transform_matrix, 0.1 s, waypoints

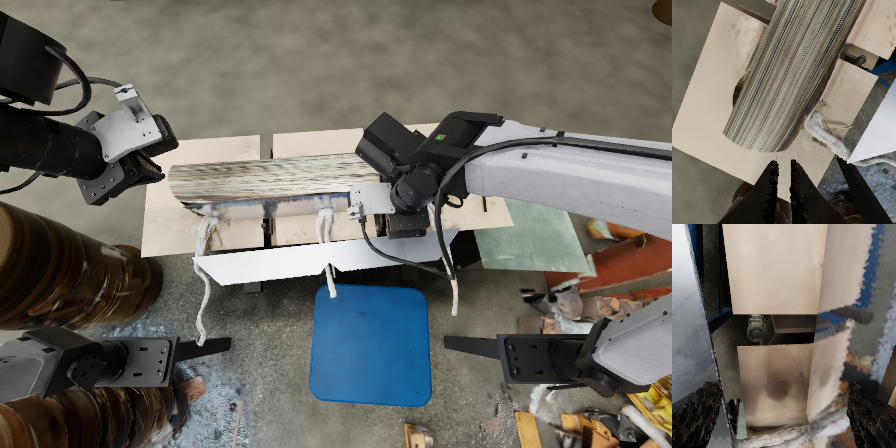R 266 -114 566, 15 1 -99, 99 9 15, 76. L 276 281 700, 29 -22 -93, -86 -49 -15, 11. Camera 57 3 1065, 35 0 -94, -1 -100 0
right matrix: -0.089 0.985 0.146 0.266 0.996 0.088 0.013 -0.114 0.000 0.147 -0.989 0.566; gripper: 0.076
left matrix: 0.424 -0.858 0.291 0.276 -0.842 -0.491 -0.222 0.281 0.333 -0.151 -0.931 0.700; gripper: 0.011

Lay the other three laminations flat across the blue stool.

right matrix: -0.089 0.987 0.136 0.265 0.996 0.090 0.001 -0.115 -0.011 0.135 -0.991 0.567
left matrix: 0.438 -0.865 0.245 0.253 -0.844 -0.489 -0.219 0.285 0.309 -0.111 -0.945 0.704; gripper: 0.010
